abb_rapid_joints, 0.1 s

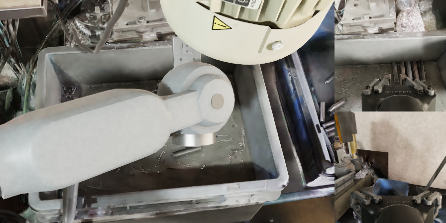R joints -131 51 121 121 65 -34 -55, 304 -452 290, 88 38 -28, 39 -92 0, 102. L joints 145 43 -94 -109 -143 11 -60, 568 166 36, 55 3 -83, 3 -100 -1, 22. Camera 159 194 730, 46 -1 -89, -2 -100 0
T_ROB_R: MoveAbsJ [-131.1,50.5,120.7,120.6,65.1,-34.4,-55.0], vmax, fine, tool0;
T_ROB_R: g_MoveTo 101.8;
T_ROB_L: MoveAbsJ [144.8,43.0,-93.7,-108.6,-142.9,11.3,-60.5], vmax, fine, tool0;
T_ROB_L: g_MoveTo 22.1;

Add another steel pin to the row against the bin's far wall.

T_ROB_L: MoveAbsJ [142.9,38.2,-92.3,-112.4,-137.7,19.2,-54.5], vmax, fine, tool0;
T_ROB_L: g_MoveTo 23.3;
